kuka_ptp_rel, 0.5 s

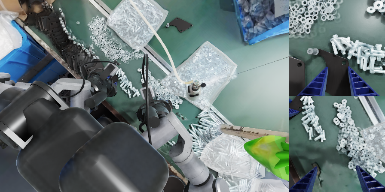R joints -36 -26 57 -128 -31 94 -71, 231 29 104, 18 37 -91, 90 -44 0, 70. L joints 19 45 -40 -135 -11 70 30, 192 224 12, 47 4 -88, 8 -100 0, 38. Camera 184 7 1171, 5 6 -100, 69 -72 -1

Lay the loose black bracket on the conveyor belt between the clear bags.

R: GRIP(69.8)
L: PTP_REL {A1 -8.07, A2 4.99, A3 1.55, A4 -11.67, A5 11.82, A6 9.91, A7 9.18}
L: GRIP(0.0)
